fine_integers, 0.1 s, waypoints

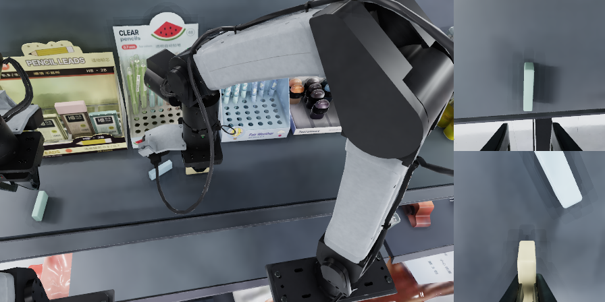R 241 -36 23, -2 0 -100, 100 2 -2, 9. L 203 249 86, 0 2 -100, -6 -100 -2, 29. Camera -91 15 554, 55 -17 -82, -18 -98 9
24100,-3585,2347,-21931,-22278,191,878,20330,24899,8611,-31204,990,85,2939

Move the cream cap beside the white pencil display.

24298,-3229,1680,-22132,-22155,-208,140,20457,24872,8408,-31205,938,138,2972
